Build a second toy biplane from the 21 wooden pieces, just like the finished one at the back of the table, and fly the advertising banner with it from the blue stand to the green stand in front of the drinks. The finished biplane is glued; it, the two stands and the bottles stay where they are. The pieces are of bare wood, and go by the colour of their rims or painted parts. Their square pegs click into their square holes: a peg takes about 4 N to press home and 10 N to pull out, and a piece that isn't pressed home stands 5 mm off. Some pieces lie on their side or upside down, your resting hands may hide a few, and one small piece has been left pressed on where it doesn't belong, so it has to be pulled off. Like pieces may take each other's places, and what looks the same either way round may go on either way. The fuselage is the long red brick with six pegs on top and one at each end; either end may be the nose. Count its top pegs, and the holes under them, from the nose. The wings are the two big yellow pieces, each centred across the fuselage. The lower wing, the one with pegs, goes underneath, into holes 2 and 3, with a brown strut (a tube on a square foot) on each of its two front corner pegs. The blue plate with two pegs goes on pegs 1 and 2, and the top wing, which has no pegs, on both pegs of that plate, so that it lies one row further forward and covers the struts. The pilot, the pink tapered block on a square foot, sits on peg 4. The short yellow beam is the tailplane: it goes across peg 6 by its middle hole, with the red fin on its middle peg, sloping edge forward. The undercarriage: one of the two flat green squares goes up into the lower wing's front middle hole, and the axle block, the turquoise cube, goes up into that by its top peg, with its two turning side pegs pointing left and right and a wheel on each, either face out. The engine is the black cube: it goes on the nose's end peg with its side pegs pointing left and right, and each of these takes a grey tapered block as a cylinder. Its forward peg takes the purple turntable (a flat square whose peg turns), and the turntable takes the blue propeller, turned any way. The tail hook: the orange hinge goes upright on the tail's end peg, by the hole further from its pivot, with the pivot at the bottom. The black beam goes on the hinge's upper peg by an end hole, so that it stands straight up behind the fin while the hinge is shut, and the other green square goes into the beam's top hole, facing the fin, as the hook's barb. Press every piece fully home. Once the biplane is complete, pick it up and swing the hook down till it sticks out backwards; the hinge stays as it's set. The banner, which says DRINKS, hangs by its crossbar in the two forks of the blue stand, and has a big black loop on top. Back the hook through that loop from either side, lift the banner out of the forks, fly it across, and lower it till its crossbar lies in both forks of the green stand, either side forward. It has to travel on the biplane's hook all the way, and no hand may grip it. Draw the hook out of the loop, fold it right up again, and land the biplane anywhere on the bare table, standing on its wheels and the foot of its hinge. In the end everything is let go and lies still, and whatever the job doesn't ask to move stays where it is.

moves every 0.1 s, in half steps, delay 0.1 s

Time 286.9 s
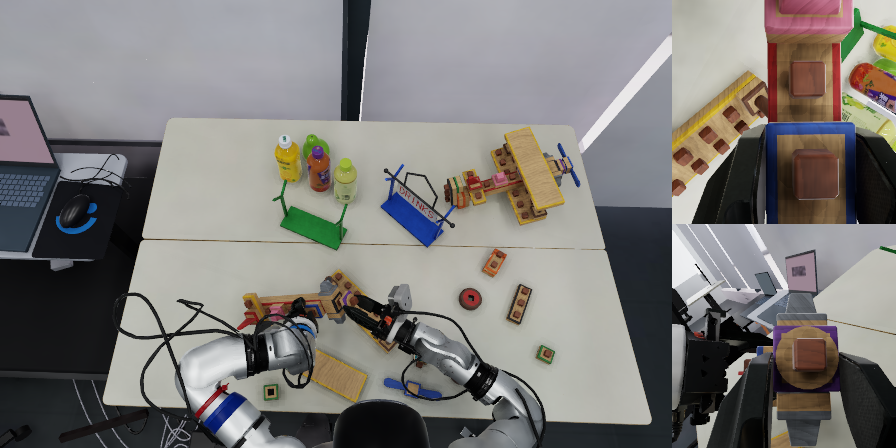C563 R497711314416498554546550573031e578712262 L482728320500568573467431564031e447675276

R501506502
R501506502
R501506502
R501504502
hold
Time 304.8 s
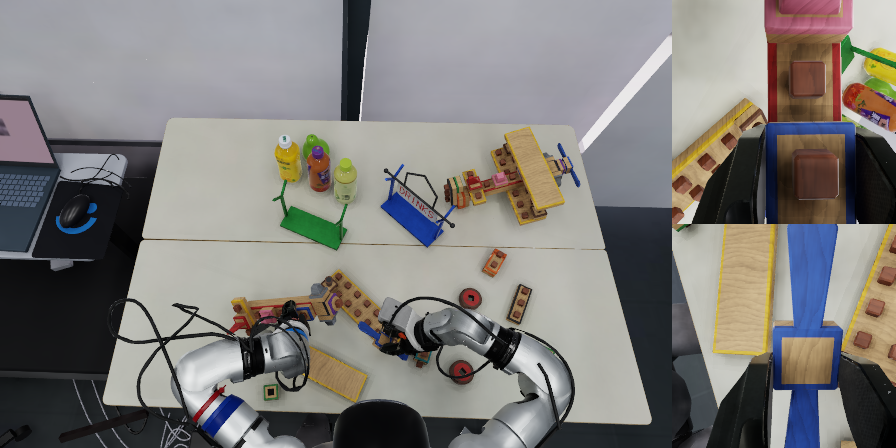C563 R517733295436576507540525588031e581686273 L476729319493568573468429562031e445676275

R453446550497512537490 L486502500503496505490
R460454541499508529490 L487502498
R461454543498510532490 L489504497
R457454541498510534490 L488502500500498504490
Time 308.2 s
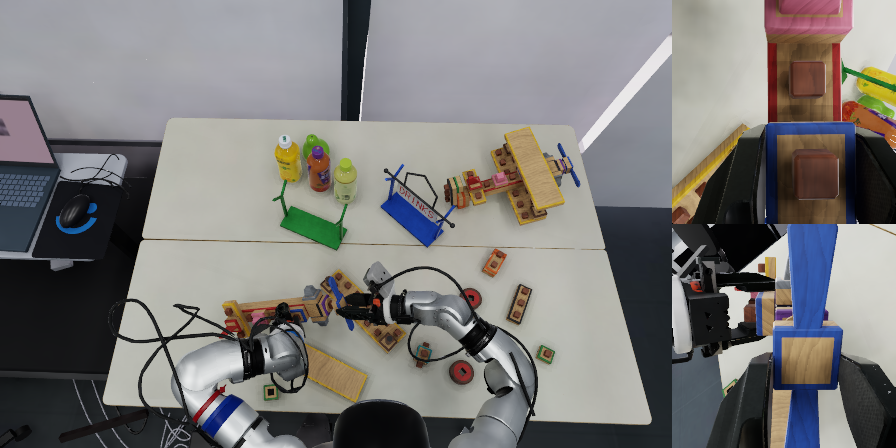C563 R494718311408534520536550579031e573699277 L472731318486566574469426560031e445677275

R498502501
R498504501
hold
hold
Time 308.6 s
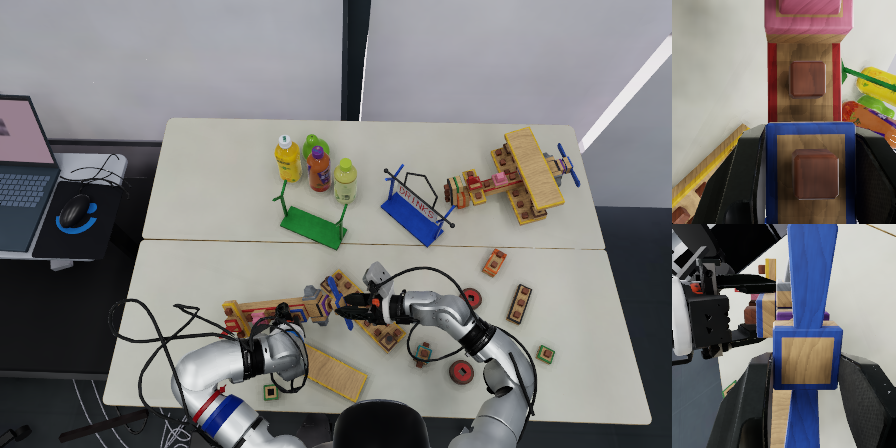C563 R493718311408534520536550579031e573699277 L472731318486566574469426560031e445677275

hold
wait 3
R499502498497500499490
hold
hold
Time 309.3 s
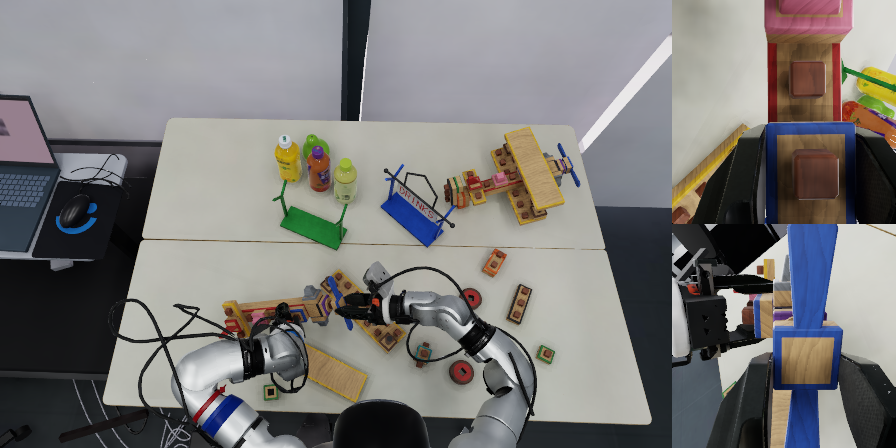C563 R493718311408534521536551578031e573699277 L472731318486566574469426560031e445677275

R499502498
R497502499
hold
R498502501
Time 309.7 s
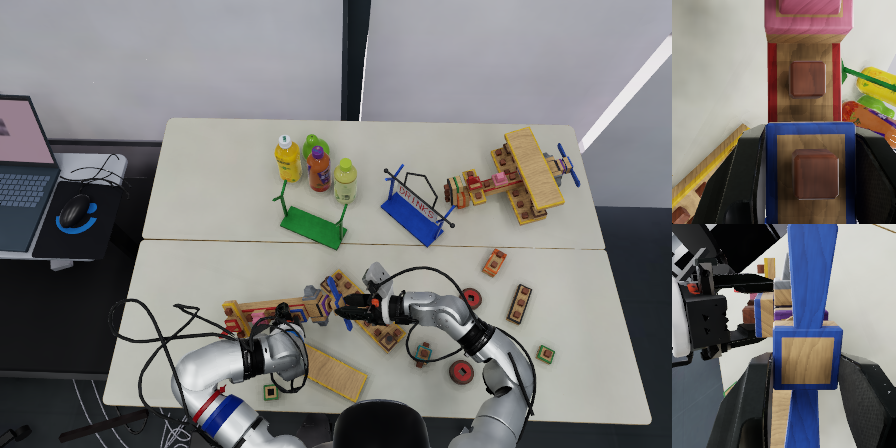C563 R493718311408534520536552577031e572699277 L472731318486566574469426560031e445677275

R497502502
R496502500
R496502500
hold
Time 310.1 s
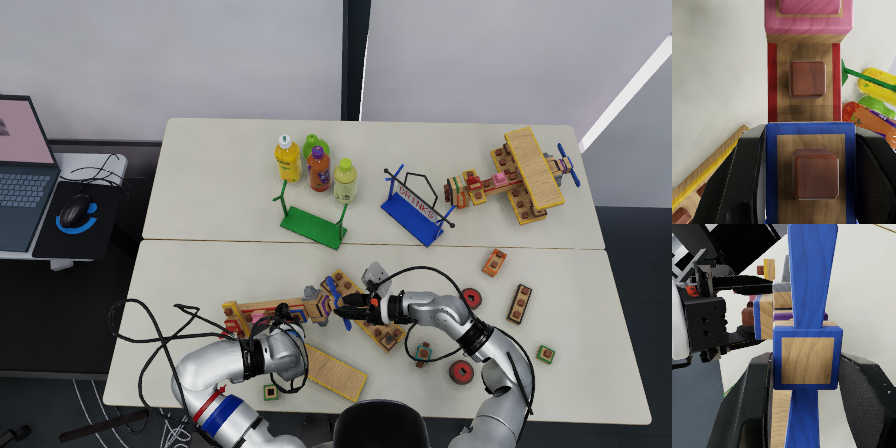C563 R493719311408534520536552577031e572700277 L472731318486566574470426560031e445677275

hold
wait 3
R494502499 L501498502
R492504498 L504496502
R488508496 L508494505503502498490
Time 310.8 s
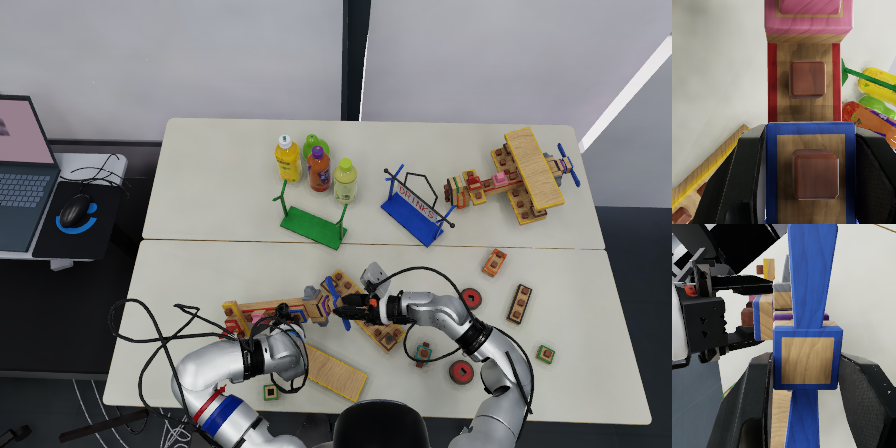C563 R492719311408534521537552577031e572700278 L472731318486566574470426560031e445677275

R487508494498498501490 L513490506504504495490
R489506493 L513490506504504495490
R491508494 L513490506504502495490
R491506494 L509492506
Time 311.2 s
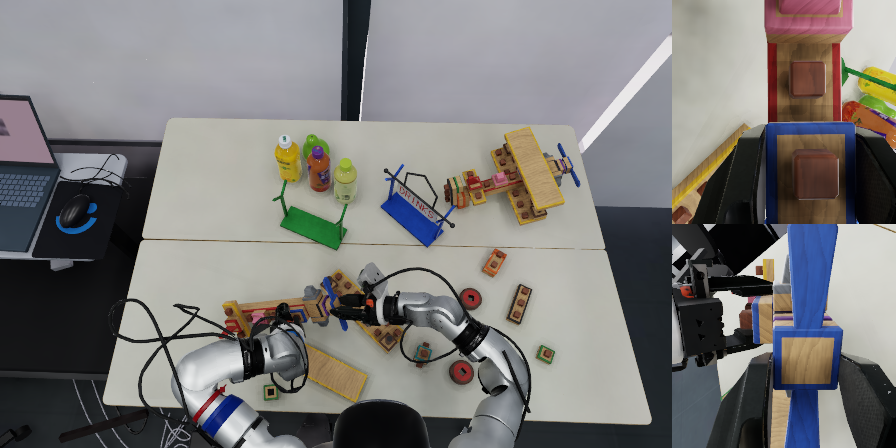C563 R491719312408534521537552577031e571700278 L472731318486566574470426560031e445677275

R494506494 L509492506
R494506494 L511490507505502497490
R496506493 L511492507505502497490
R496506493 L510492505505502497490
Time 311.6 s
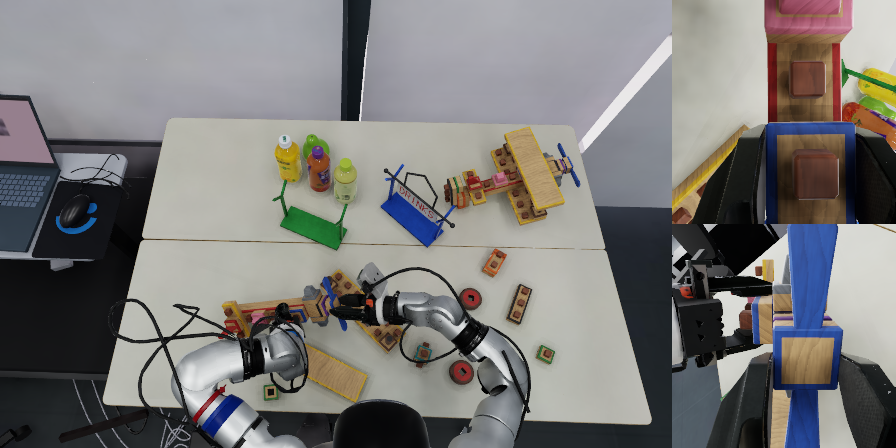C563 R491720312408534521537552577031e571700278 L472731318486566574470426560031e445677275

R495506491 L510492505505502497490
R495506491 L510492505
R495506491 L510492505
R495508491 L509494504
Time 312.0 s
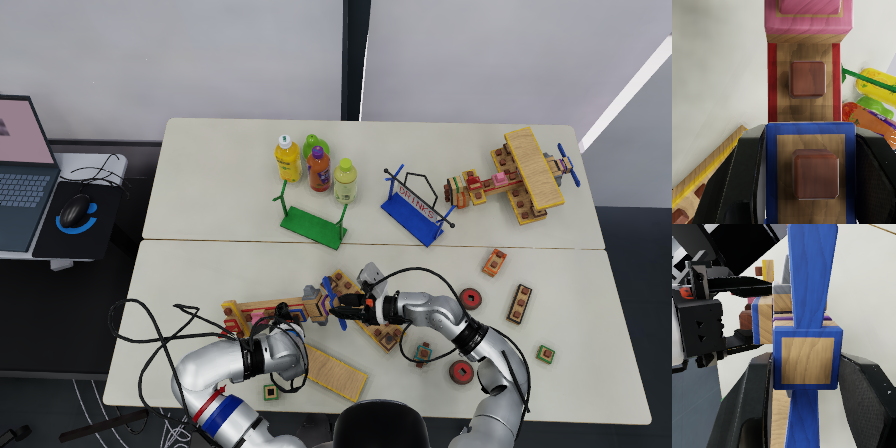C563 R490719312408533521537552577031e570700278 L472731318485566574470426560031e445677275

R492508491497492499490 L510492505
R489510490496490500490 L513492506504502495490
R488510488496492500490 L513492506504502495490
R489510486497498499490 L515490505504504495490
R489510486 L516490507504504495490
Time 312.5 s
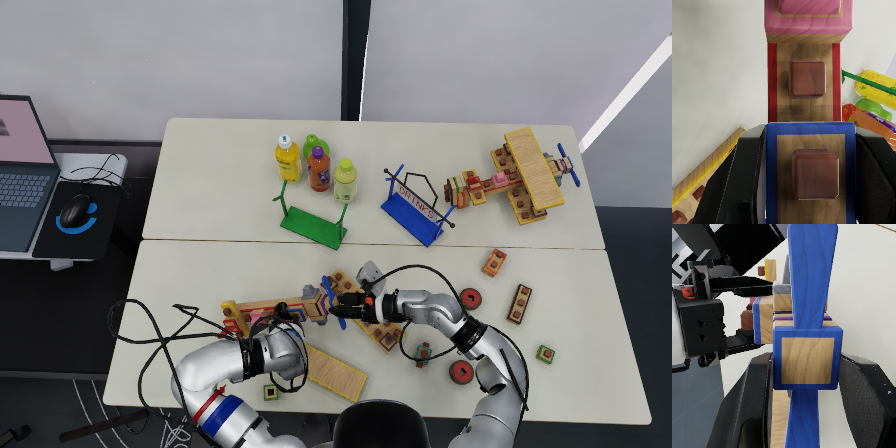C563 R490719312407532519535553578031e570700278 L471731319485566574469426560031e445677275

R491510485 L518490506504504495490
R493510488 L519490507505504492490
R493510488 L519490507505504492490
R493510488 L519490507506504494490
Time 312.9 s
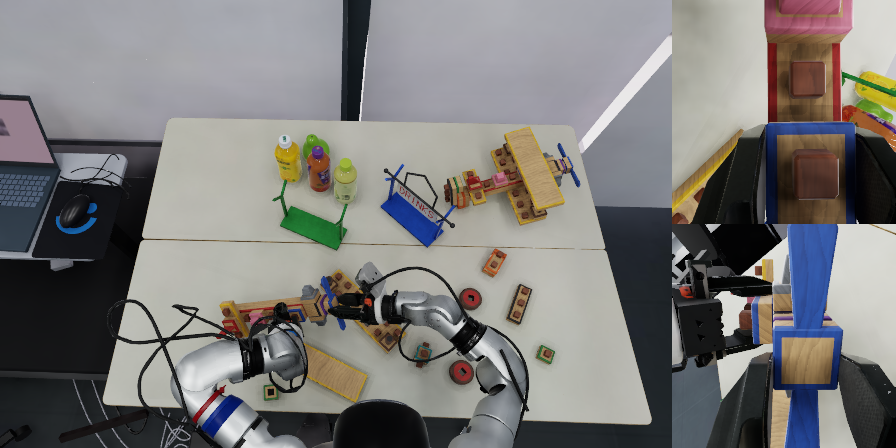C563 R490720312408533520536552578031e570701278 L471731318484566574470426560031e445677275

R493508488 L519490507506504494490
R493508488 L519490507506504494490
R493508488 L519490507506504494490
R495508491 L513492506504504495490
R497504495 L509496504502502496490
R501504497 L504498502502500499490
R501504497499500498490 L504500502
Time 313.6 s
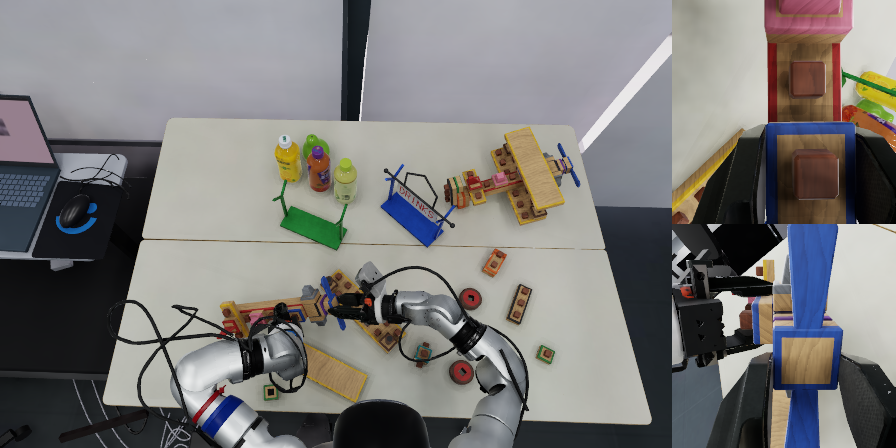C563 R490719312408533520535552578031e570700278 L471731318485566574469426560031e444677275

R501502497 L501500502
R501502497 L500500500
R502500496
R504500495
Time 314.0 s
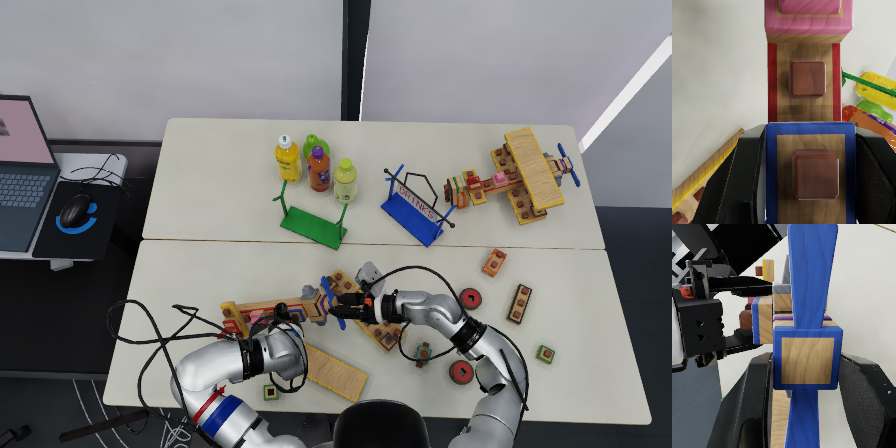C563 R490720312408533520535552578031e570700278 L471731318485566574469426560031e445677275

R505498497
R505498497
R505498497
R505498497
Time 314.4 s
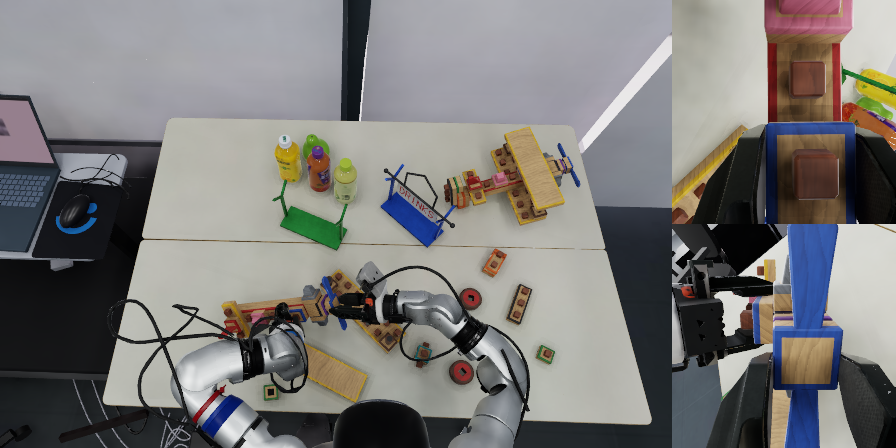C563 R490719312408533520535551578031e570700278 L472731318485566574469426560031e445677275

R505498497
R506496499
R508496497
R508496497
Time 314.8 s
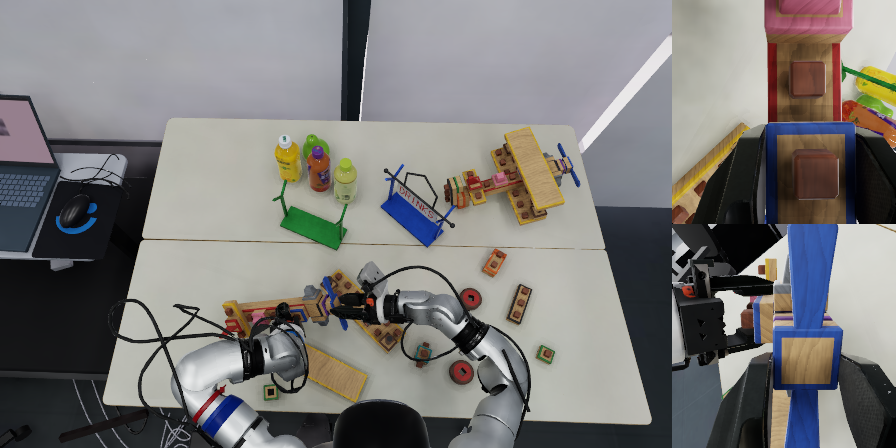C563 R491719312408534519535552578031e571700278 L472731318486565574469426560031e445677275

R509496499
R509496499
R509496499 L496502500
R509494499 L496502500
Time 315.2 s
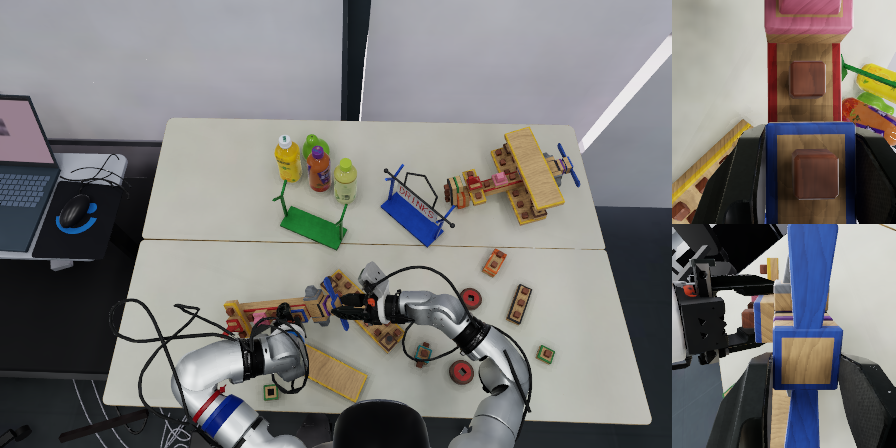C563 R491719311408534519535551578031e571700278 L473731318487565574469426560031e445677275

R507494500 L494502499
R507496500 L493502500
R507496500 L493502500
R507496500 L493502500
R506496501 L492502498
R506496501 L492502498
R507496500 L493502500
R507496500 L493502500
R503498501 L494500499
R500498500 L497500499500498500490
R500500500500500500519
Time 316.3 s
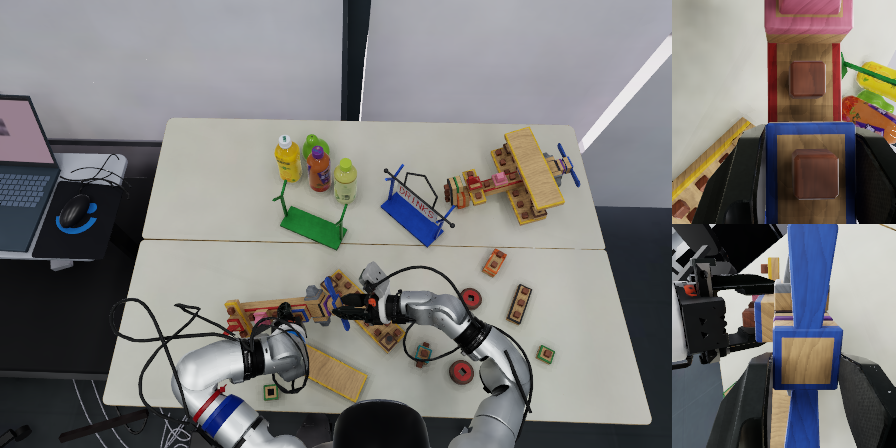C563 R492719311408534519535552578031e571700278 L473731318488565575469426560031e445677275

R501498502500500500519
R501498502500500500514
hold
hold
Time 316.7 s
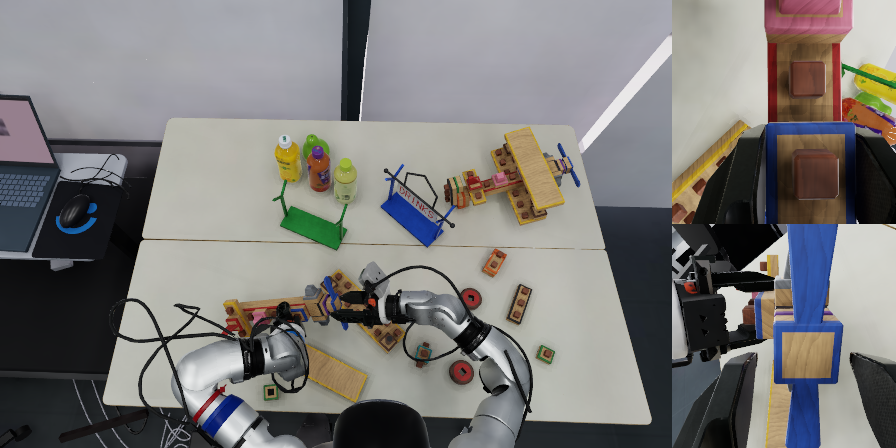C563 R492719311408534519535552578049e571700278 L472731319487565575469426559031e445677275

hold
hold
R518494498
R536490494
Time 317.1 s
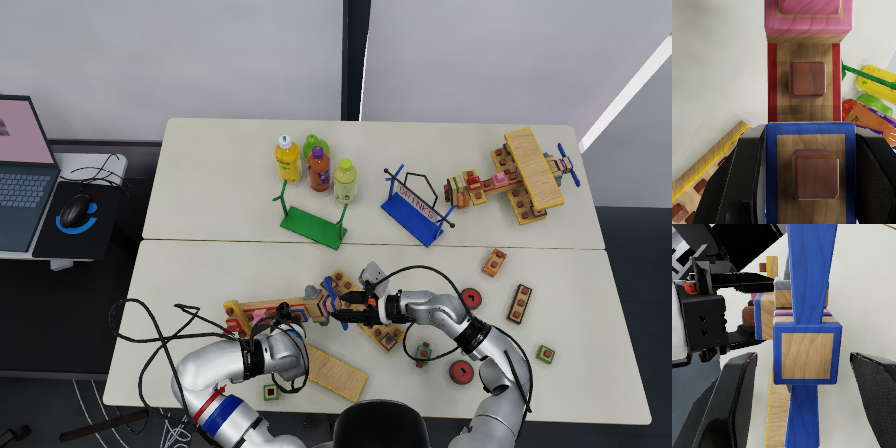C563 R492719311408534519535552578049e572699277 L472731318487565575469426559031e445677275

R554494481
R558502464500498500500
R541522449507498493533
R518536442517498485533
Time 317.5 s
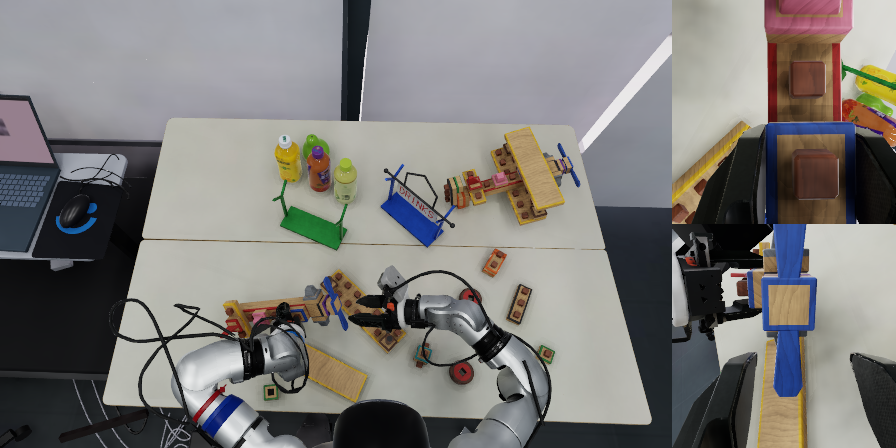C563 R501719309409536520537551578049e578698273 L472731318486565574469426559031e445677275

R503542444520498483521
R488546451521500480500
R472554451520500478500
R466556453517500478500
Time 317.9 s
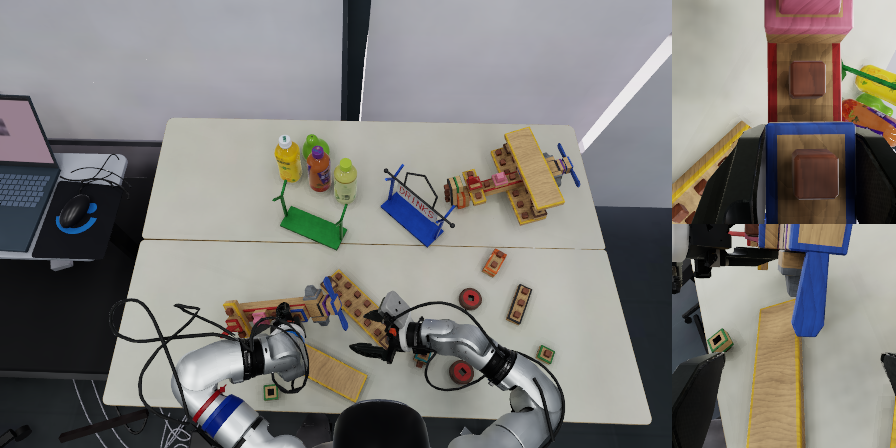C563 R502728299413543524541539583081e582701267 L472731318486565574469426559031e445677275

R461556456517500478500
R457558456519500477500
R458554458517498478500
R462552465516500476500
